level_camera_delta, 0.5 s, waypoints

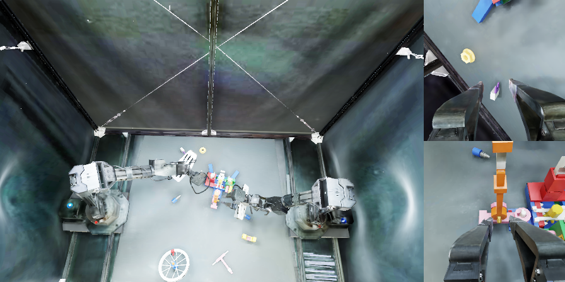R 86 1190 258, -84 50 21, 25 0 97, 18. L -74 1173 435, 27 87 42, -55 49 -67, 32. Camera 1269, 2 90 43, 100 -3 0

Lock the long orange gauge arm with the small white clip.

R500500500500500500501 L475521568481501547501
